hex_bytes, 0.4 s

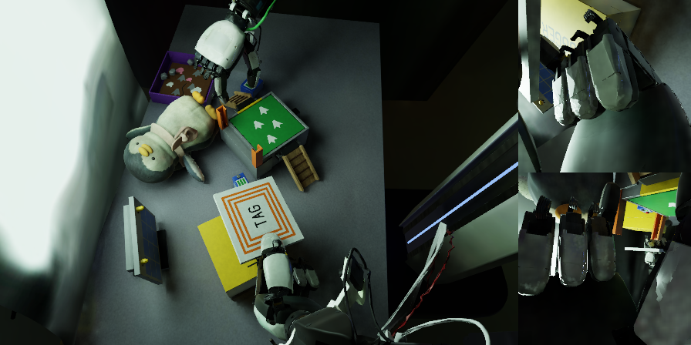R -49 600 524, 41 72 -56, 79 2 61, 58, tips 40 114 71, 44 31 77, 24 75 5, 38 73 -10, 51 70 -25. L 15 522 144, -61 0 79, -12 99 -9, 8, tips 35 -86 72, 37 -51 74, 22 -73 12, 37 -72 -1, 51 -71 -14. Camera 678, 0 89 46, 100 0 0

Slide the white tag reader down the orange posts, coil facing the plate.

6797D168E74A67F8BA7098008008008008008008008008008008008008008008009667389D783E9509D3FFF800800800800800800800800800800800800800800800
